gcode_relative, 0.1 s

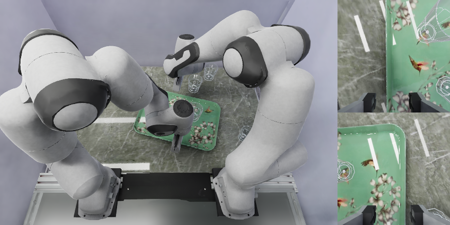R 492 -65 126, -13 6 -99, 96 -25 -15, 41. L 195 -60 119, 11 -3 -99, 96 -27 11, 42. Camera -174 12 935, 51 -2 -86, -1 -100 2

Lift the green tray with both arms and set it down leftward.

T1 G91 G1 X0.3 Y0.4 Z-12.6 A-0.1 B-0.1 C-0.2 S41.6
T2 G91 G1 X-0.6 Y-0.2 Z-12.6 A-0.1 B0.1 C0.2 S42.1
